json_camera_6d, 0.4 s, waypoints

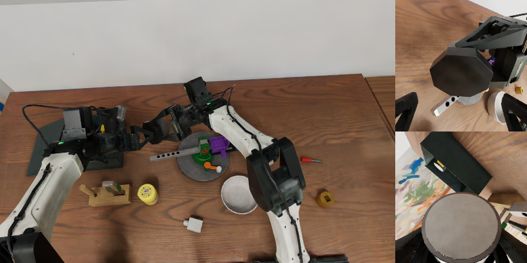R -123 -8 756, -87 30 39, 40 90 18, 62. L -175 15 707, 64 -14 75, 75 -11 -65, 90. Camera 819, -1 -48 -88
{"right": {"position": [-0.123, -0.008, 0.756], "rotation": [0.302, -0.310, 0.902, 0.395, 0.901, 0.177], "gripper": 0.062}, "left": {"position": [-0.175, 0.015, 0.707], "rotation": [-0.176, -0.984, -0.040, 0.748, -0.107, -0.655], "gripper": 0.090}}

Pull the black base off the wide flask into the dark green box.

{"right": {"position": [-0.123, -0.005, 0.761], "rotation": [0.310, -0.317, 0.896, 0.403, 0.898, 0.179], "gripper": 0.050}, "left": {"position": [-0.163, 0.008, 0.721], "rotation": [-0.166, -0.985, -0.047, 0.732, -0.091, -0.675], "gripper": 0.090}}
